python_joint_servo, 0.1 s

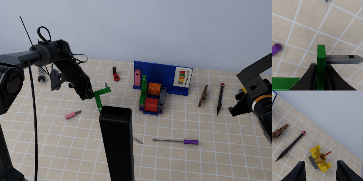R joints 6 58 -36 -29 13 -8, 319 -284 256, 87 -3 -49, 30 -76 58, 35. L joints -3 106 -72 -21 52 -109, 372 199 92, 11 -28 -95, 91 42 -2, 7. Camera -191 -49 766, 67 10 -74, 15 -99 0
right.servo_j([0.097, 1.015, -0.622, -0.498, 0.223, -0.143])
right.gripper.move(0.035)
left.servo_j([-0.059, 1.852, -1.249, -0.367, 0.906, -1.908])
left.gripper.move(0.007)

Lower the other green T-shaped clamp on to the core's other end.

right.servo_j([0.196, 0.992, -0.594, -0.719, 0.061, -0.324])
left.servo_j([-0.136, 1.657, -1.063, -0.635, 0.897, -1.832])
left.gripper.move(0.000)
